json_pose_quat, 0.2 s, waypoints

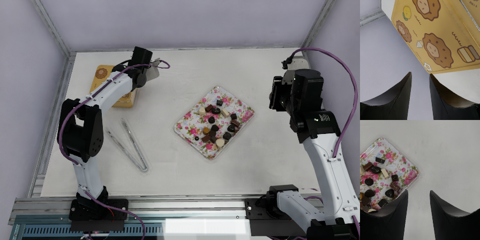R 301 -291 260, 86 1 -52, 1 -100 0, 30. L 462 257 144, 61 38 -69, -61 -33 -72, 24. Camera -171 0 948, 49 2 -87, 0 -100 -2
{"right": {"position": [0.301, -0.291, 0.260], "rotation": [0.004, -0.871, -0.006, -0.491], "gripper": 0.030}, "left": {"position": [0.462, 0.257, 0.144], "rotation": [0.348, -0.795, 0.461, -0.184], "gripper": 0.024}}

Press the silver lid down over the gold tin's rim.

{"right": {"position": [0.301, -0.290, 0.259], "rotation": [0.000, -0.873, -0.002, -0.488]}, "left": {"position": [0.492, 0.267, 0.144], "rotation": [0.205, -0.780, 0.574, -0.142], "gripper": 0.025}}
